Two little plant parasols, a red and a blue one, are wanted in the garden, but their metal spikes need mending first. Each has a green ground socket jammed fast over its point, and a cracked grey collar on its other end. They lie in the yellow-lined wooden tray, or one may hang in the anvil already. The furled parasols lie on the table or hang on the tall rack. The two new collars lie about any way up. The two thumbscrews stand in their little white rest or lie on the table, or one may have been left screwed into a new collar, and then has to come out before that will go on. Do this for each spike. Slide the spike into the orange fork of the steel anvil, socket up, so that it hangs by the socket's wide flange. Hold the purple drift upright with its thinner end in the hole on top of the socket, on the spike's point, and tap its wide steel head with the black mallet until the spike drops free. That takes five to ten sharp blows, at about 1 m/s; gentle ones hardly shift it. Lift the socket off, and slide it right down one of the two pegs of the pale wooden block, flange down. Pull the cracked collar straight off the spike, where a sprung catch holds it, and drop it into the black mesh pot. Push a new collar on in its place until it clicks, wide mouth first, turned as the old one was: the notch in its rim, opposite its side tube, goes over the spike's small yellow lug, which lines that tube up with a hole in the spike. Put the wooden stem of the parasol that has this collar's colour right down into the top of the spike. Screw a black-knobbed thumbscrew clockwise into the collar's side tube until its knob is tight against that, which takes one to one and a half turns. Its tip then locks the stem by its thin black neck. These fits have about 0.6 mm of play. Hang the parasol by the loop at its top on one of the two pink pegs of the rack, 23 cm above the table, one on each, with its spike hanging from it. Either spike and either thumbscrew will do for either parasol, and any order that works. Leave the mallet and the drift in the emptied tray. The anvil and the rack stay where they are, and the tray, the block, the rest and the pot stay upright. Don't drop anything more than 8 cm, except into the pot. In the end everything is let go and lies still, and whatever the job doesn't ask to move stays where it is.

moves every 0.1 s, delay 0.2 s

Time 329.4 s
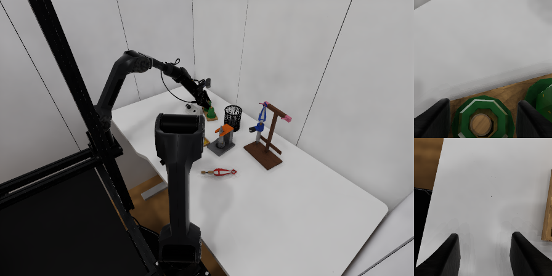C542 R463666399459582538568500574036 L505666496566575495495498400045

L497495501
L494490502
L482476499497498500500
L472463495494497500500
L474464489488494501500
L481471484483491503500
L488483477480490505500
L490489474479489507500
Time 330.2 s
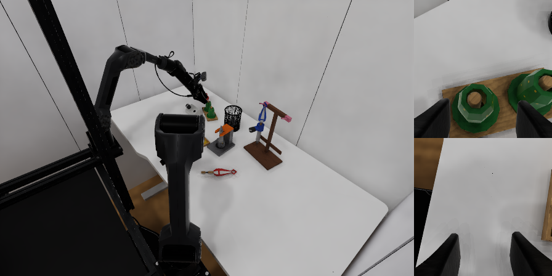C542 R463666399459582538568500574036 L499656495567574492499491400045

L493494473480489508500
L495496471481489509500
L497499470481489510500
L498500470482489511500
L499502470482488511500
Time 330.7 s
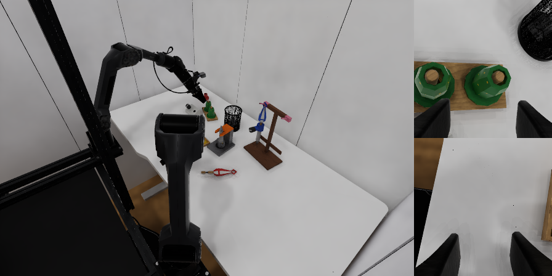C542 R463666399459582538568500574036 L497652487563576484515467407045

L500502471483488511500
L501502472484487511500
L501503473485487511500
L501502474486487511500
L500502475486487511500
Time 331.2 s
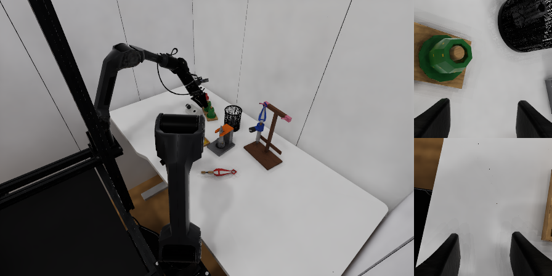C542 R463666399459582538568500574036 L498654475555580475537450422045

L500502476486487511500
L500501476486487511500
L500501477486486511500
L501500477486485511500
L501500478486485511500
